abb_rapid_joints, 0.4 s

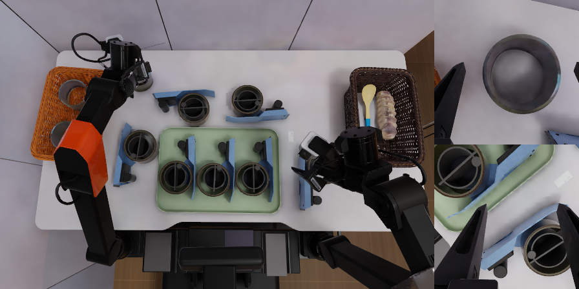R joints 19 83 -81 58 16 -28, 241 -202 187, 34 41 -85, 77 -64 0, 57. L joints -12 127 -111 32 18 -20, 535 272 98, 64 17 -75, 25 -97 -1, 93. Camera 145 4 847, 20 1 -98, 1 -100 -1
T_ROB_R: MoveAbsJ [18.8,82.9,-81.0,58.2,16.2,-28.4], vmax, fine, tool0;
T_ROB_R: g_MoveTo 57.5;
T_ROB_L: MoveAbsJ [-12.2,126.9,-110.9,32.0,18.4,-19.8], vmax, fine, tool0;
T_ROB_L: g_MoveTo 93.2;

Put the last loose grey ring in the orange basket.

T_ROB_R: g_MoveTo 58.6;
T_ROB_L: MoveAbsJ [-12.6,127.1,-107.0,27.7,18.8,-20.2], vmax, fine, tool0;
T_ROB_L: g_MoveTo 93.8;
